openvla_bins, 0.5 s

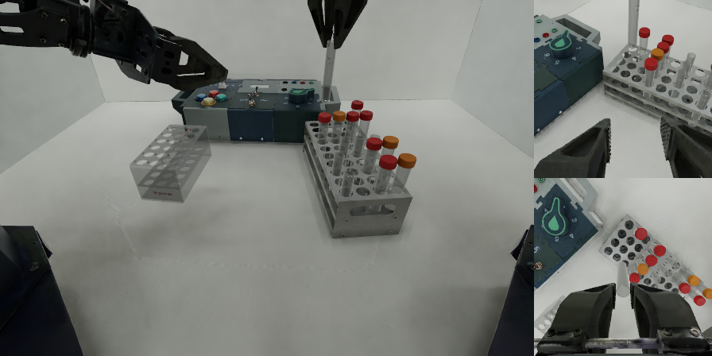R 100 -213 424, 2 81 58, 69 41 -60, 14. L -72 -136 345, 75 0 66, 58 49 -65, 33. Camera 313, -2 -80 -60

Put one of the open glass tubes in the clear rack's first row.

81 142 110 127 132 129 0 116 130 126 127 123 125 121
